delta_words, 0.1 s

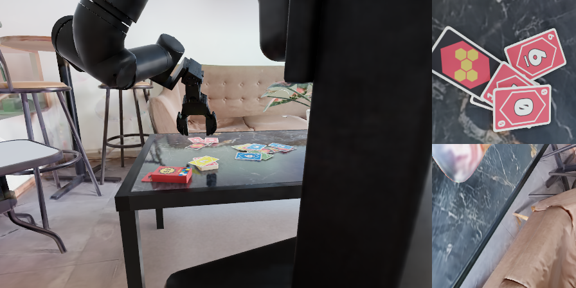R 565 14 964, -65 58 50, 61 0 79, 82. L -68 197 842, 1 88 48, 100 -1 0, 65. Camera 256, 0 27 96, 100 0 0

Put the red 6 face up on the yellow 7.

L left 1 down 1 away 57 tipaway 1 ccw 12
